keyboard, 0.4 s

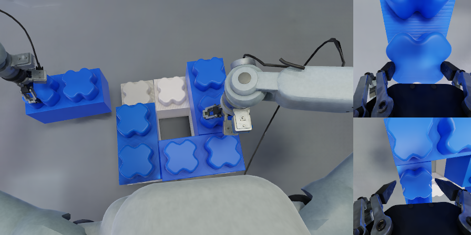R 155 815 205, -1 100 0, -100 -1 -5, 100. L -525 897 333, -1 100 -2, 19 -2 -98, 91. Camera 1205, 0 97 25, 100 0 0

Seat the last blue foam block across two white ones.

R> d6 r4 s29 e2 L> d37 r82 w13 e3 x32
